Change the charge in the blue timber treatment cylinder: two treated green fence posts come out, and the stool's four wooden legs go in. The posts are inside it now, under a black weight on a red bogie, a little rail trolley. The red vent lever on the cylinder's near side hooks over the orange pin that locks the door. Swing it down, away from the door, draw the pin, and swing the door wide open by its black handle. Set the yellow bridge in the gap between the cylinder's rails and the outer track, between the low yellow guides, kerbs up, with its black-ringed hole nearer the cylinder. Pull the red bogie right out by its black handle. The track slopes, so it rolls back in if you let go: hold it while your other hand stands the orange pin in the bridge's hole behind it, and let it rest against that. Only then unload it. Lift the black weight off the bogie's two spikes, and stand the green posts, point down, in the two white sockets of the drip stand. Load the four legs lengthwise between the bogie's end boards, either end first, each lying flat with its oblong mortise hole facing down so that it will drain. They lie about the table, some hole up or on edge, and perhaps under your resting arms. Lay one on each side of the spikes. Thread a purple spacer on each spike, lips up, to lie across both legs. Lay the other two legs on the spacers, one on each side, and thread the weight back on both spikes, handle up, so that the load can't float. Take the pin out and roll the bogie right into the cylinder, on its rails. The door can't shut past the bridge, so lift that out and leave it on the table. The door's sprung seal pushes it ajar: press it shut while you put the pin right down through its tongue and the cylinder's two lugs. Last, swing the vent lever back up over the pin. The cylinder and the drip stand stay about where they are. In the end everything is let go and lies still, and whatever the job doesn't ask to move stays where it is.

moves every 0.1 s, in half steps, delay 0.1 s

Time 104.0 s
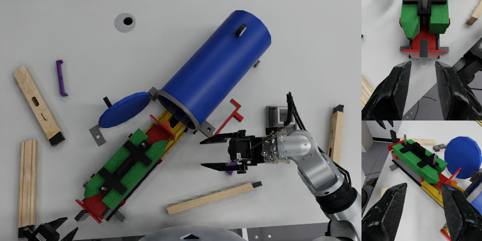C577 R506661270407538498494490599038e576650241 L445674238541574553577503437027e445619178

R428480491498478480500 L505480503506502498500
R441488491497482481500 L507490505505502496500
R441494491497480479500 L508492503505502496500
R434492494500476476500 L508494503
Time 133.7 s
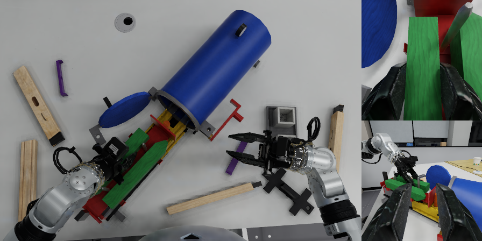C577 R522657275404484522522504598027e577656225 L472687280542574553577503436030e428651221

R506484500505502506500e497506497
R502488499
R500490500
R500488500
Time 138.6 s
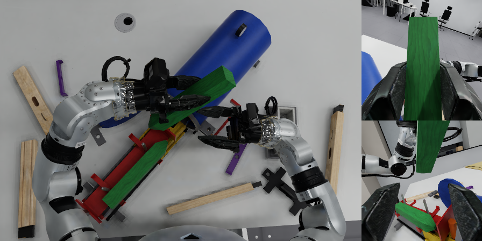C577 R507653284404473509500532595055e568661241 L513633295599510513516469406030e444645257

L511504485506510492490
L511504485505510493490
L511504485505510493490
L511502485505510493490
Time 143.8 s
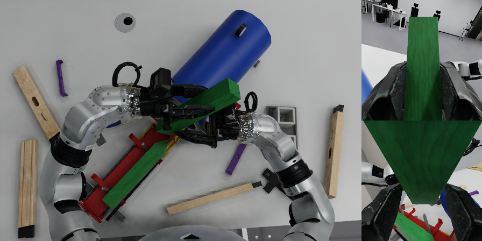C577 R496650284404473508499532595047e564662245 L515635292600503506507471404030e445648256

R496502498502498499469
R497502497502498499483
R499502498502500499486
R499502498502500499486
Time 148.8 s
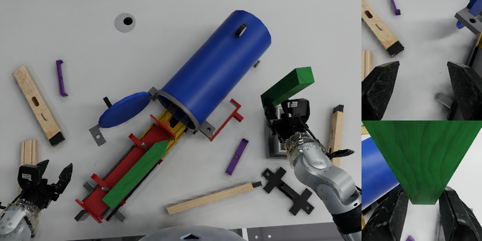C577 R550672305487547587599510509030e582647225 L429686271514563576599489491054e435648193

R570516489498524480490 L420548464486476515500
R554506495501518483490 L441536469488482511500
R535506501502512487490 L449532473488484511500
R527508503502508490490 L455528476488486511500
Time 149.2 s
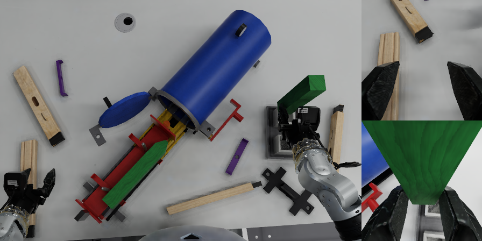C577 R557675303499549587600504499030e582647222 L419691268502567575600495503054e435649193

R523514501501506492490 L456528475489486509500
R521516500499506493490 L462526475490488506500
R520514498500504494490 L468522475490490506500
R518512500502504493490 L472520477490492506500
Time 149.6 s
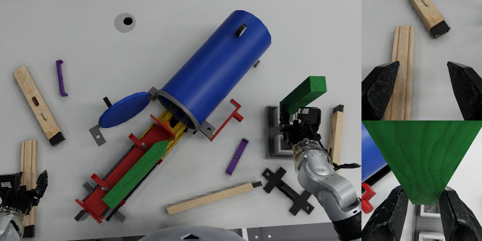C577 R559677303502549587600503497030e582648222 L413694267495568573600497509054e435650194

R517510501502504493490 L475518477491494508500
R514508501502504493490 L476518479492494507500
R516508500500504494490 L476516479492494507500
R517506501500504494490 L477516477491492505500
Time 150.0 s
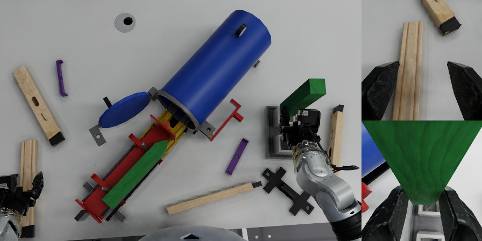C577 R559679303503549587600502496030e581649221 L410696266491568573599500512054e435650194

R517506501500502494490 L481514479491494505500
R514504501500502494490 L488512481491496505500
R511502501500502494490 L491512481491498502500
R511500501500502494490 L493510483491498502500
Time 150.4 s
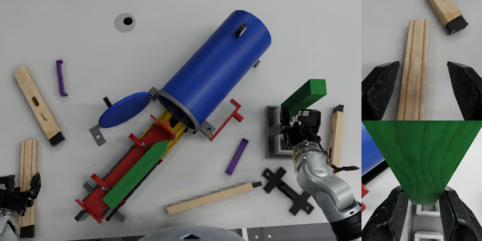C577 R560680303503549587600502495030e581649221 L408696266489568572599501514054e435650195

R511500501 L494510481491498502500
R511500501 L494510481491498502500
R511498501 L494508484493500504500
R511500501 L494508484494500502500
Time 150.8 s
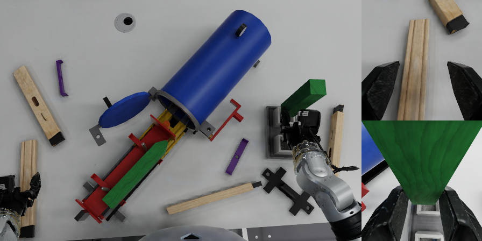C577 R560680303503549587600502495030e581649221 L408696266489569572599501514054e435651195

R511500501 L494508484494500502500
R511500501 L493508483493498504500
R511500501 L494510481491498502500
R511498501 L494510481491498502500
R511498501 L495508483491498502500
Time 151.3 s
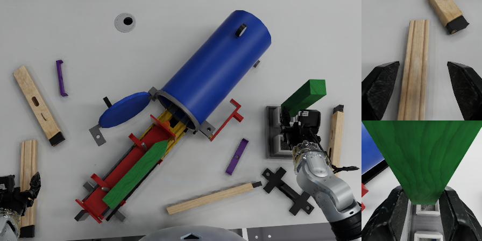C577 R560680303504549587600501495030e581649221 L408696266489569572599501514054e435651195

R508498501 L494508484494500502500
R507498502 L494508484494500502500
R508498503 L494508484494500502500
R507498502 L494510481491498502500
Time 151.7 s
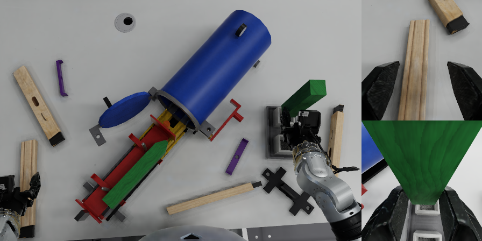C577 R560680303504549587600501495030e581649221 L408696266489568572599501514054e435651195

R507496502 L494510481491498502500
R504496502 L494508484491498502500
R504496502 L494508484493500504500
R504496502 L494508484493500504500
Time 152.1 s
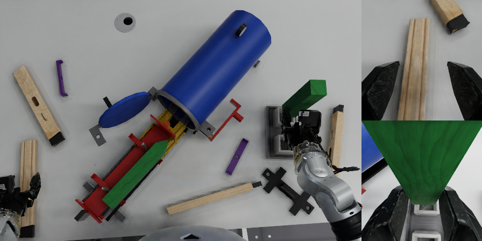C577 R561680303504549587600501495030e581649221 L408697266489569572599501514054e435651195

R504496502 L494506484494500502500
R504496502 L494508484494498502500
R504496502 L494508484493498504500
R504498502 L494508484493498504500
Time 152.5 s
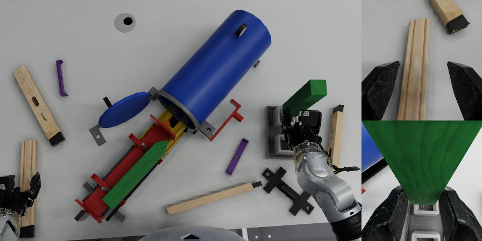C577 R561680303505549587600500495030e581649221 L408696266489569572599501514054e435651195

L495508483493500504500
L495508483491500502500
L495508483493500501500
L494508484493500501500
L494508484494498502500
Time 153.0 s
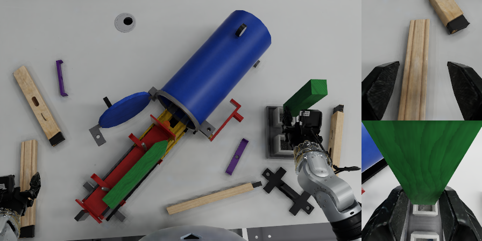C577 R561680303505549587600500495030e581649221 L408696266489569572599501514054e435651195

L493508483493498504500
L494506484493498504500
L494506484493500504500
L494506484493500504500
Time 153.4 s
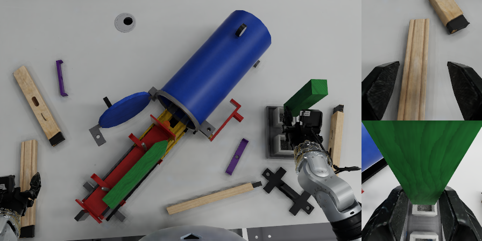C577 R561680303505549587600499494030e581649221 L408696266489569572599501514054e435651195

L494506484494500502500
L494506484494498502500
L494506484493498504500
L493508483493498504500
L493508483491498502500
L493508483493498501500
L493508483493498501500
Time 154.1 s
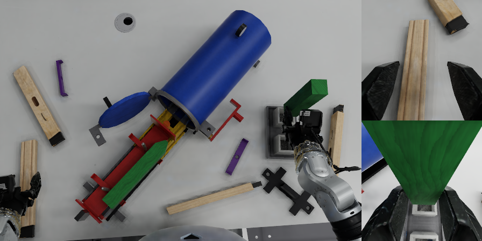C577 R561680303505549587600499494030e581649221 L408696266489569572599501514054e435651195

L493508483494498502500
L493508483493498504500
L494506484494500502500
L494506484494500502500
L494506484494500502500
L493508483493498504500
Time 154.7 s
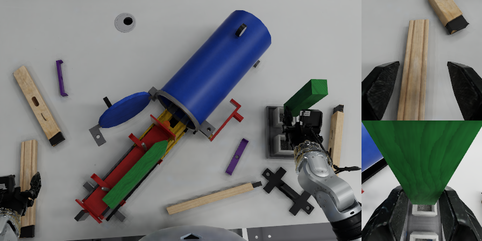C577 R561680303505549587600499494030e581649221 L408696266489568572599501514054e435651195

L493508483493498504500
L493508483491498502500
L493508483491498502500
L493508483491498502500
L493508483494498502500
L493506483494500502500
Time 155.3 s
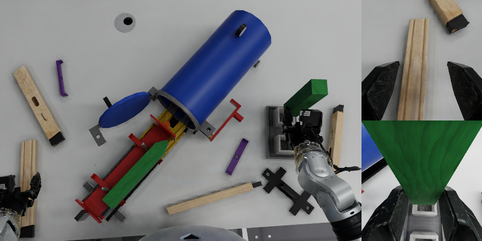C577 R561680303505549587600499494030e581649221 L408696266489569572599501514054e435651195

L494506484494500502500
L493508483493498504500
L493508483493498504500
R502504496 L494508484493498504500
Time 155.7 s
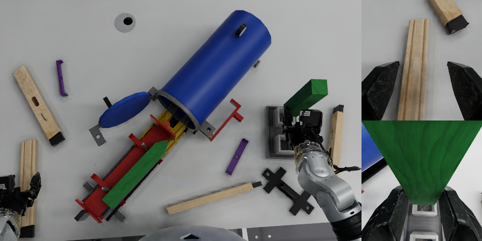C577 R561680303505549587600499494030e581649220 L408696266489569572599501514054e435651195

R502508493502502499490 L494508484493500504500
R500518494 L494508484493500501500
R497526497 L495508483493500501500
R496536498 L493508483491498502500
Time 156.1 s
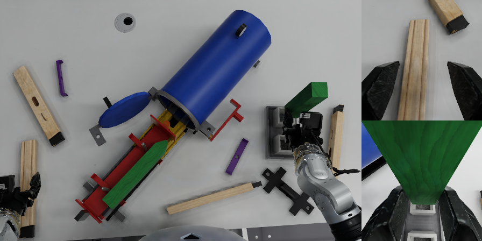C577 R562682302506548588600499493030e581650220 L408696266489569572599501514054e435651195

R499538498 L494508484493498504500
R496536498 L494508484493498504500
R496530501 L494506484494500502500
R493524501 L495508483494500502500
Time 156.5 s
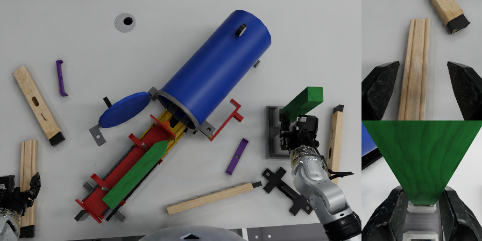C577 R562688302507548587600499493030e579653219 L408696266489569572599501514054e435651195

R494518500 L495508483494498502500
R497518497 L494508484494498502500
R496518498 L494508484491498502500
R496520498 L494508484491500502500
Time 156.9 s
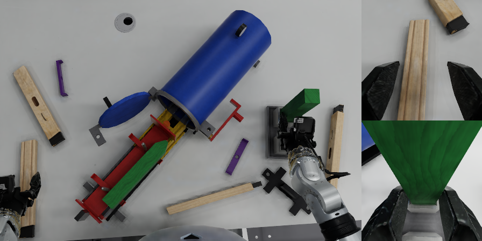C577 R562691302506548588600499494030e578655219 L408696266489568572599501514054e435651195

R496520498 L494508481491500502500
R494512500 L495508483494500502500
R494508500 L494508484494498502500
R494504500 L494506484494498502500
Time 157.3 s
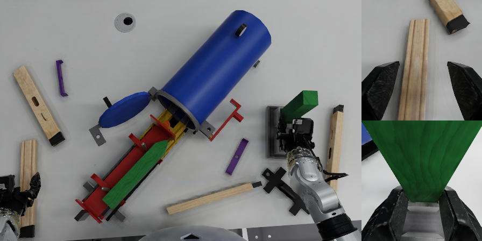C577 R562693302506548588600499493030e578655219 L408696266489568572599501514054e435650195

R494502500 L494508481491498502500
R494502500 L495508483493498501500
R494502500 L494508484494498502500
R494502500 L494506484493500504500
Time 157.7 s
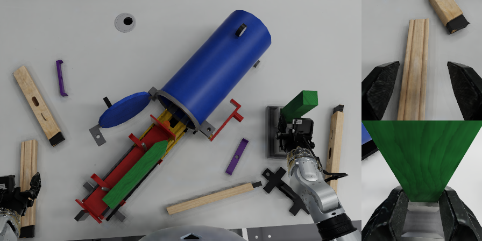C577 R562693302506548588600499493030e578656219 L408696266489569572599501514054e435651195

R494502500 L494506484493500504500
R494502500 L494506484494500502500
R494502500 L494508484494498502500
R497502500 L493508483494498502500
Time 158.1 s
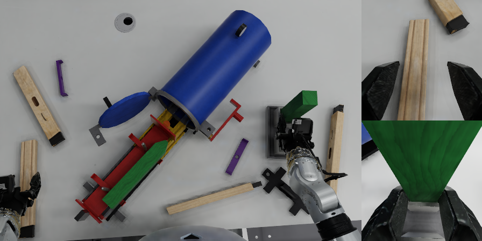C577 R562693302506548587600499493030e578656219 L408696266489568572599501514054e435650195

L493508483491498502500
L494508484491498502500
L494508481491498502500
L493508483494498502500
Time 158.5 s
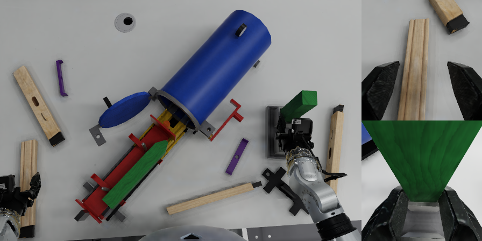C577 R562693302506548587600499493030e578656219 L408696266489569571599501514054e435650195

L494506484494500502500
L494506484494500502500
L493508483494498502500
L494508484494498502500
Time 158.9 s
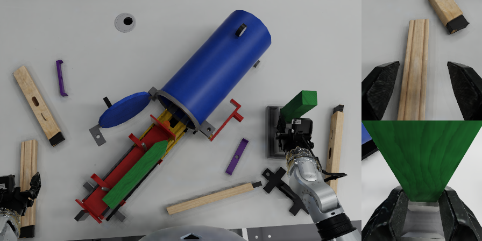C577 R562693302506548587600499493030e578656219 L408696266489569572599501514054e435650195

L493508483494498502500
L493508483491498502500
L493508483491498502500
L494508481491498502500
L493508483494498502500
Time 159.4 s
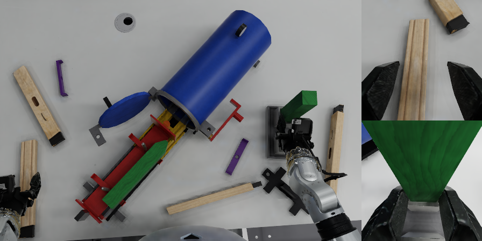C577 R562693302506548587600499493030e578656219 L408696266489569572599501514054e435650195

L494506484494500502500
R498500501500500500514 L494506484494498502500
R498500501500500500514 L493508483493498504500
R500500500500500500510 L493508483493498504500
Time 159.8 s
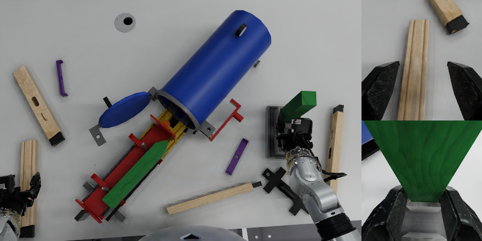C577 R562693302506548588600499494042e578656219 L408696266489569572599501514054e435651195

L494508484494498502500
L494508484493500501500
L494508484493500501500
L494508481491498502500
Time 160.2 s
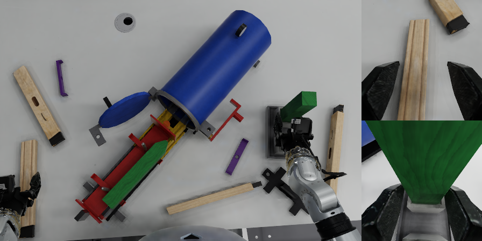C577 R561693302506548588600499494043e578655218 L408696266489569572599501514054e435651195

R502488472 L495508483493498504500
R499472445 L495506483494498502500
R495458443 L494508484494498502500
R466448471505488503500 L494508484494498502500
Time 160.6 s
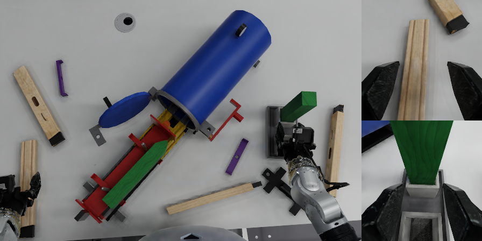C577 R562691294506550586600498494043e579652214 L408696266489569572599501514054e435651195

R444448491505476503500 L493508483494500502500
R428456503504466502500 L493508483494500502500
R422466505498464501500 L493508483491498502500
R435478504498470501500 L494508481491498502500
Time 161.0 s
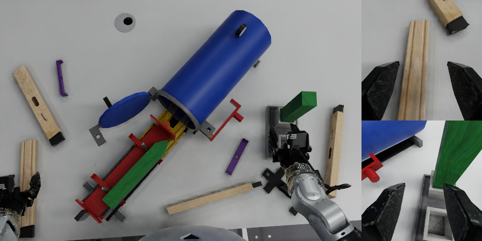C577 R551682294491546588599498511043e581647214 L408696266489568572599501514054e435651195

R433482500496470501500 L494508481491498502500
R429480498496466498500 L494506484494500502500
R438482499496470498500 L494506484493498504500
R435486493494470500500 L493508483493498504500
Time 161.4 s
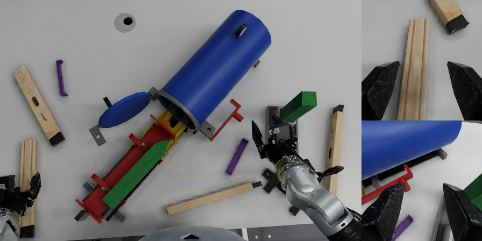C577 R540676295475545585595497530043e582646220 L408696266489569572599501514054e435651195

R431482491495466497500 L494508484493498504500
R442484492495470497500 L493508483494498502500
R441488488493468495500 L495508483493498501500
R434484486493466495500 L495508483493500501500
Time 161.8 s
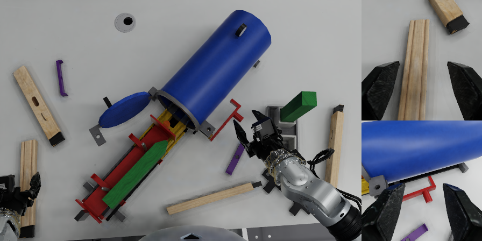C577 R529672294460546579588495547043e583645227 L408696266489569572599501514054e435651195

R446486487496472495500 L494508484493500501500
R447492480493470492500 L493508483493498504500
R439488479493464492500 L493508483493498504500
R451490484495472494500 L494508484494498502500
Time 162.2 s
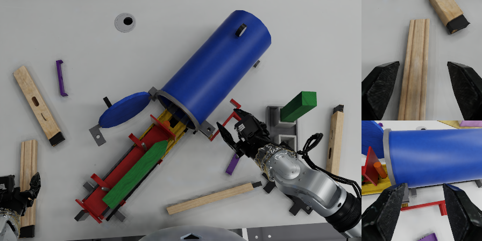C577 R518667292446547570576491565043e581643235 L408696266489569572599501514054e435650195

R453496477493472492500 L494508484494500502500
R446492475494466490500 L494508484494500502500
R432484472495458488500 L494508481491498502500
R437492468492458485500 L494508481491498502500
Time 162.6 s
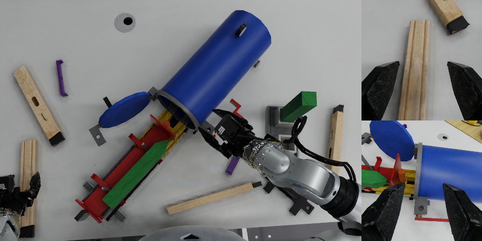C577 R507663288434550557559487580043e578642245 L408696266489568572599501514054e435651195

R443498465493458483500 L495508483491498502500
R447500464494458481500 L494506484493500504500
R451502466496460480500 L494506484493500504500
R455504467497462479500 L494506484494500502500
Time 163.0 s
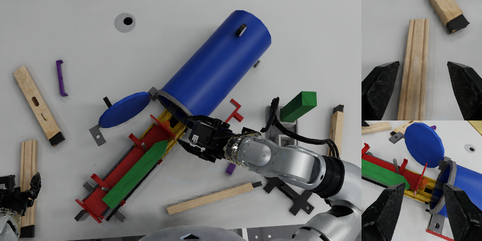C577 R496661281426557536533484593043e571639256 L408696266489569572599501514054e435651195

R461506471499462477500 L494506484494498502500
R464508471500462476500 L494506484494498502500
R466512474502464475500 L493508483494498502500
R469512474502464475500 L494508484494498502500
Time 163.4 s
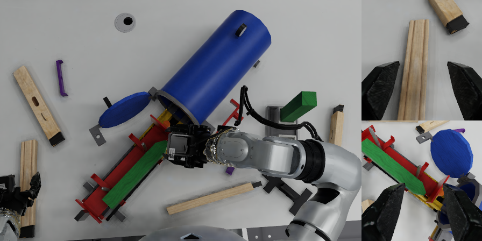C577 R489661274427566517505481598043e563634264 L408696266489569572599501514054e435651195

R473516478503466473500 L493508483493498501500
R476516481503466473500 L494508481491498502500
R478520482505468472500 L494508481491498502500
R480520486506468471500 L494506484493500504500
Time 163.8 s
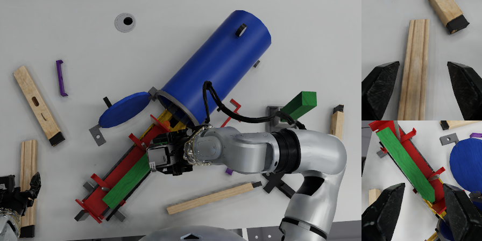C577 R485664268437577502479480596043e553628269 L408696266489569572599501514054e435651195

R482522489506468471500 L494506484493500504500
R486522493508470469500 L494506484494500502500
R489524496508470469500 L494506484494498502500
R489522499509472468500 L493506483494498502500
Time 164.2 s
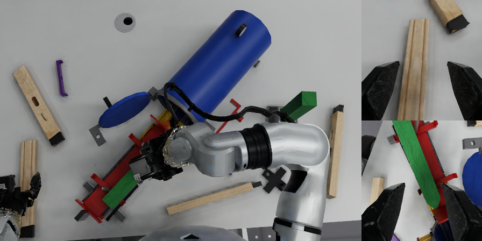C577 R483668265453588492454484587043e543622271 L408696266489569572599501514054e435651195

R491522505512474468500 L493508483493498504500
R492520509512476468500 L493508483494498502500
R496514514510486478500 L493508483493498501500
R496510517510488481500 L494508484493500501500
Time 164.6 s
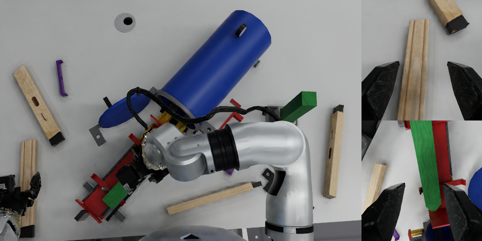C577 R482672264471595490438489577043e533618270 L408696266489568572599501514054e435651195

R496508517511486479500 L493508483491498502500
R495506515511486479500 L494508481493498504500
R497506521514486477500 L494508481493498504500
R497506524516486473500 L494506484494500502500
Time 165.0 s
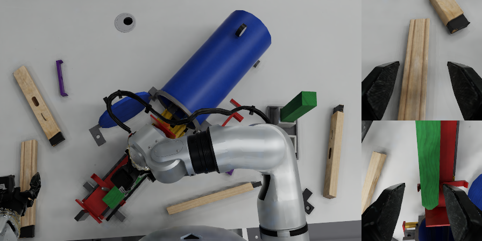C577 R482674265485599493429495570043e527615269 L408696266489569572599501514054e435651195

R497502524513488478500 L494506484494500502500
R497498521509496489500 L494506484494498502500
R499496517506502498500 L493508483491498502500
R496494511 L493508483491498502500
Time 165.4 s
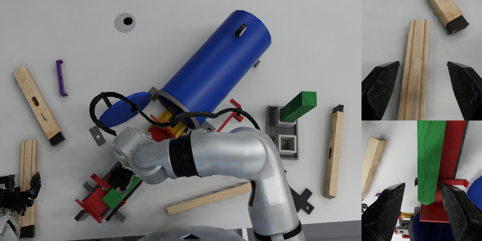C577 R482675267495600496424499565043e522614267 L408696266489568572599501514054e435651195

R496494511 L493508483491500502500
R496494511 L493508483494498502500
R496494511 L493508483494498502500
R495494510 L494506484494498502500
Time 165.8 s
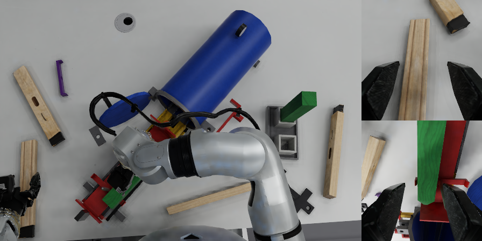C577 R482675267496600496424499565043e522614267 L408696266489569572599501514054e435650195

R495494510 L494506484494498502500
R497494508 L494508484494500502500
R498494507 L494508484493500504500
R498494507 L494508484493498504500
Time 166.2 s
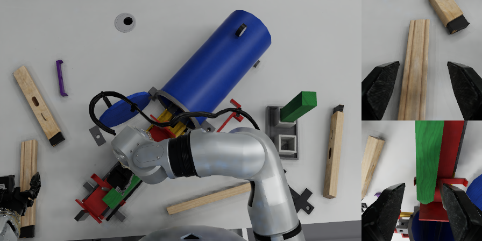C577 R482675267495600497424499565043e521614267 L408696266489568572599501514054e435651195

R498496507 L494508481491498502500
R498496507 L495508483493500501500
R498496507 L495508483493500501500
R498496507 L493506483493498504500
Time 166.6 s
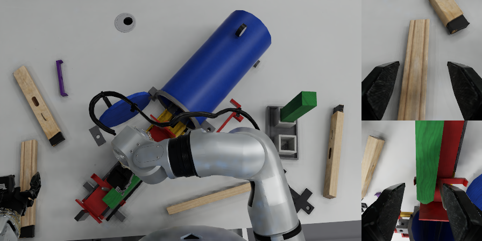C577 R482675267495600497424499565043e521614267 L408696266489569572599501514054e435651195

R498496507 L494506484493498504500
R497496505 L494506484494498502500
R498496504 L493508483493498501500
L493508483491498502500
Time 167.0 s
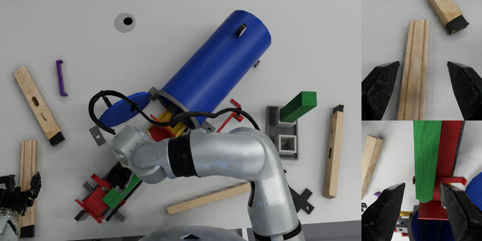C577 R482674268495600498424498566043e521614267 L408696266489569572599501514054e435651195

L493508483491498502500
L493508483493500504500
L494506484494500502500
L494506484494500502500
